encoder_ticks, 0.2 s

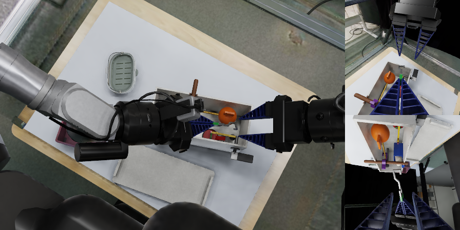R joints -56 -33 32 -64 -99 91 0, 353 -28 284, -33 65 -69, -89 -45 -1, 39. L joints -61 75 -98 -136 -30 32 -10, 319 44 295, 52 -70 -49, -78 -62 7, 5. Camera 149 44 1125, 17 10 -98, 50 -86 0
1415,1673,2411,1321,921,3087,2048,39,1349,2907,937,498,1708,2411,1931,5

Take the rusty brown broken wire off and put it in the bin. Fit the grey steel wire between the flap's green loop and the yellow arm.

1430,1639,2421,1249,961,3056,2097,40,1283,2872,908,449,1863,2528,1963,0
